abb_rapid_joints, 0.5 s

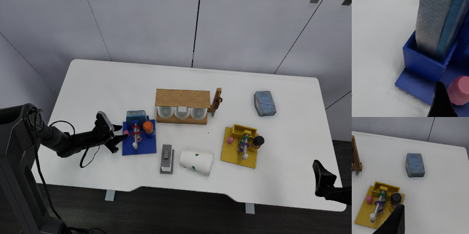R joints -1 32 -35 -2 42 -7, 212 -315 413, 81 -4 -58, 4 -99 13, 100. L joints 20 137 -48 70 -50 -3, 371 262 57, 50 -59 -64, -76 -65 0, 35. Camera 83 24 858, 42 4 -91, 9 -100 0
T_ROB_R: MoveAbsJ [-0.9,31.6,-35.0,-1.9,42.1,-6.8], vmax, fine, tool0;
T_ROB_R: g_MoveTo 99.8;
T_ROB_L: MoveAbsJ [19.5,137.0,-47.9,69.9,-50.4,-3.2], vmax, fine, tool0;
T_ROB_L: g_MoveTo 35.4;

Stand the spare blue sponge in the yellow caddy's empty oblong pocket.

T_ROB_R: MoveAbsJ [-3.0,47.7,-39.7,-7.0,28.7,-4.3], vmax, fine, tool0;
T_ROB_L: MoveAbsJ [22.7,130.9,-44.5,75.8,-49.8,-7.7], vmax, fine, tool0;
T_ROB_L: g_MoveTo 35.8;
